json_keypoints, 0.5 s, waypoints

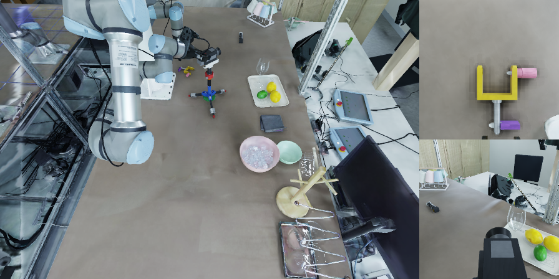R 361 -144 344, 63 57 -53, 67 -74 1, 51. L 161 191 95, 0 0 -100, -40 -92 0, 30. Camera 439 -1150 1009, -3 58 -82, 100 6 0
{"right": {"points": [285.6, -212.4, 406.8, 337.4, -117.8, 343.5, 385.1, -170.1, 343.9]}, "left": {"points": [160.6, 190.8, 215.2, 150.9, 167.9, 95.2, 171.0, 214.0, 95.3]}}

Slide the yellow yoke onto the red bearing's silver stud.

{"right": {"points": [285.3, -211.8, 405.4, 332.5, -111.9, 341.8, 390.1, -175.6, 342.4]}, "left": {"points": [160.9, 190.9, 214.5, 151.1, 168.3, 94.4, 171.0, 214.4, 94.6]}}
